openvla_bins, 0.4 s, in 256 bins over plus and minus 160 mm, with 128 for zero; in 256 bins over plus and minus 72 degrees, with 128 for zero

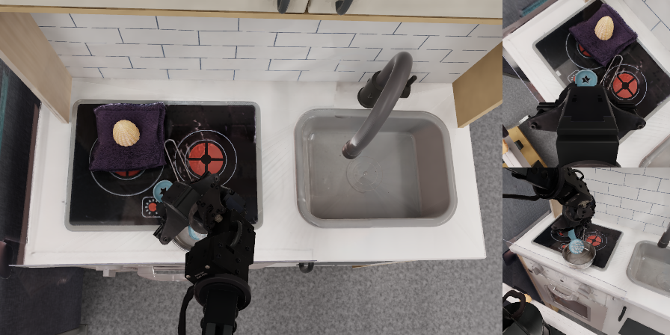R -95 42 607, -46 -12 88, 61 -76 22, 27. Camera 764, 8 -24 -97

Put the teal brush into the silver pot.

126 134 150 129 128 127 0
